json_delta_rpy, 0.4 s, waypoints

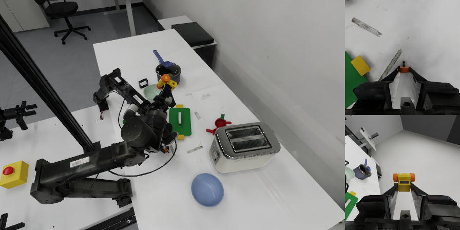R 258 -187 427, 56 79 23, 26 -43 86, 29. L 248 -174 15, 17 -30 -94, -87 -49 0, 24. Camera 123 -568 798, 24 58 -78, 92 -39 0

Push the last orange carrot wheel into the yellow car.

{"right": {"position": {"x": -3.7, "y": 1.5, "z": 4.0}, "rotation": {"roll": -10.0, "pitch": -14.4, "yaw": -0.3}, "grip": 0.00}, "left": {"position": {"x": 0.0, "y": 0.0, "z": 30.0}, "rotation": {"roll": 0.0, "pitch": 0.2, "yaw": -0.4}, "grip": 0.00}}
